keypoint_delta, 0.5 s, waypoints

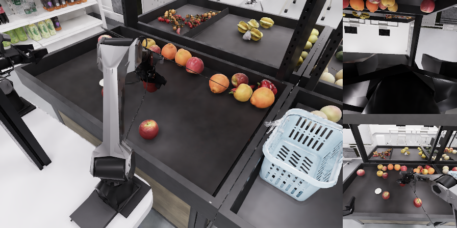R -92 602 805, 7 89 46, -89 -16 43, 70. L -532 428 794, 51 13 85, -86 8 51, 86. Camera 700, 0 70 71, 100 0 0

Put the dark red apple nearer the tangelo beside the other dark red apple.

R385516586472483555470480506
